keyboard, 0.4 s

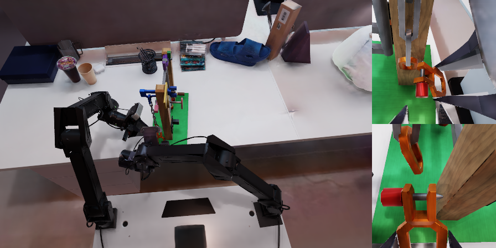R -121 813 412, 15 59 80, 98 -20 -5, 39. L -173 780 446, 88 44 -18, -8 -23 -97, 24. Camera 863, -2 85 52, 100 2 0

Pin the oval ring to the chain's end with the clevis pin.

R> x39 L> d15 f8 s3
